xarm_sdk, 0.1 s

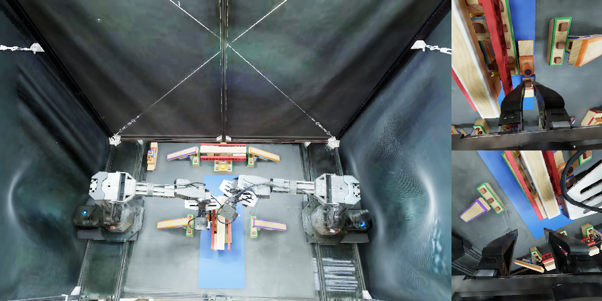R 61 -61 172, 1 5 -100, 47 88 5, 50. L 44 78 81, -1 0 -100, -1 100 0, 13. Camera -248 -11 1233, 45 0 -89, 1 -100 1
right.set_servo_cartesian([60.8, -61.0, 171.8, 177.3, -0.6, 152.0])
right.set_gripper_position(628)
left.set_servo_cartesian([44.2, 78.2, 81.1, -179.8, -0.6, -179.6])
left.set_gripper_position(162)

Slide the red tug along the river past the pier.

right.set_servo_cartesian([60.7, -61.0, 171.8, 177.3, -0.6, 152.1])
right.set_gripper_position(626)
left.set_servo_cartesian([81.1, 79.5, 80.1, -180.2, -0.3, -179.6])
left.set_gripper_position(0)
